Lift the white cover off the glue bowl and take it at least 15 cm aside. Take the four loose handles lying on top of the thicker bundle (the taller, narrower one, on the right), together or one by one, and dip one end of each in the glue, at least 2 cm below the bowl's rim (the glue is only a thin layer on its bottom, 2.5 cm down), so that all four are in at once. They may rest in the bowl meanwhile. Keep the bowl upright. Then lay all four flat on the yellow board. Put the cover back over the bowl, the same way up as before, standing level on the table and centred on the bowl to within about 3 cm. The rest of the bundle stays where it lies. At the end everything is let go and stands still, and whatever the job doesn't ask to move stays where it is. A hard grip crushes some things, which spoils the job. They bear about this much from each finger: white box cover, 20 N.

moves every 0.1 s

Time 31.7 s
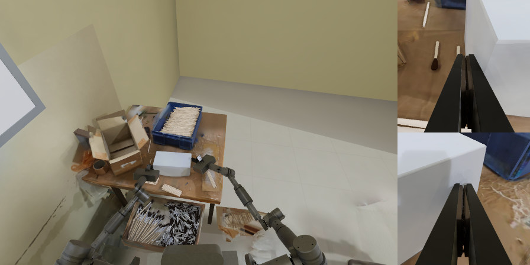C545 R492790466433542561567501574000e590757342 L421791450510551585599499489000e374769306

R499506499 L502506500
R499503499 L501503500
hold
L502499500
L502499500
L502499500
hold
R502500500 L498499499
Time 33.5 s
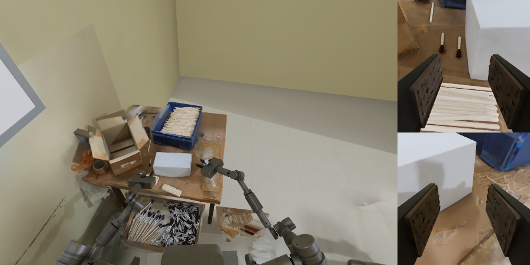C545 R505785455431542559565501576047e604764332 L418785434512549586599497487046e368770291

R522488481500500500539 L494488471499500500539
R522488482500500500524 L494488472499500500525
R521487482 L494488473500500500505
R515491487 L496493481
R510495493 L497496488
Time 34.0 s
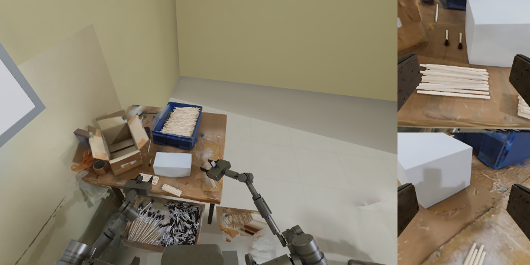C545 R514779447431542559565501576079e613766325 L416779421512550586599497487079e366769281

R504497497 L498498494
hold
hold
hold
hold
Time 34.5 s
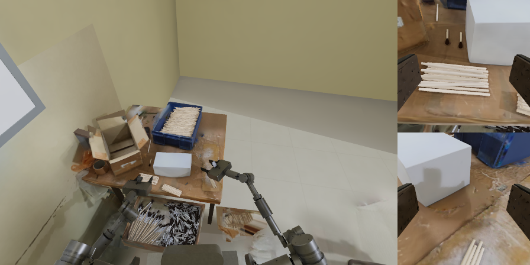C545 R515778446431542559565501576079e613766324 L416778420512550586599497487079e365769280

hold
hold
hold
hold
hold
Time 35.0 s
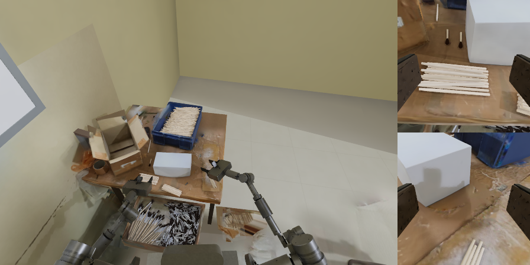C545 R515778446431542559565502576079e613766324 L416778420512550586599497487079e365769280

hold
hold
hold
hold
hold
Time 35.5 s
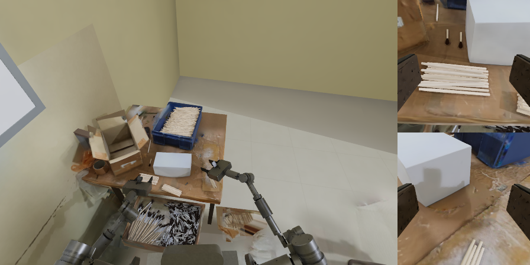C545 R515778446431542559565502576079e613766324 L416778420512550586599497487079e365769280

done
